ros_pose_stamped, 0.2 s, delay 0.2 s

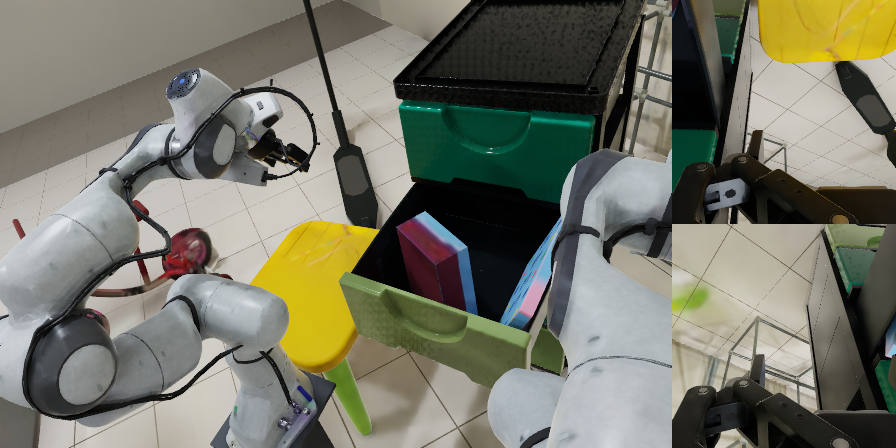R 345 -361 862, 45 1 -89, 1 100 1, 88. L 348 358 888, 49 0 -87, 2 100 1, 88. Camera -303 -283 1457, 57 50 -65, 47 -85 -24
right_pose: {position: {x: 0.3448, y: -0.3611, z: 0.8620}, orientation: {x: 0.006, y: 0.973, z: 0.005, w: 0.231}}
right_gripper: {position: 0.0884}
left_pose: {position: {x: 0.3476, y: 0.3584, z: 0.8879}, orientation: {x: 0.009, y: 0.967, z: 0.002, w: 0.256}}
left_gripper: {position: 0.0884}

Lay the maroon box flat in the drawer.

left_pose: {position: {x: 0.3478, y: 0.3262, z: 0.8755}, orientation: {x: -0.054, y: 0.970, z: -0.006, w: 0.236}}
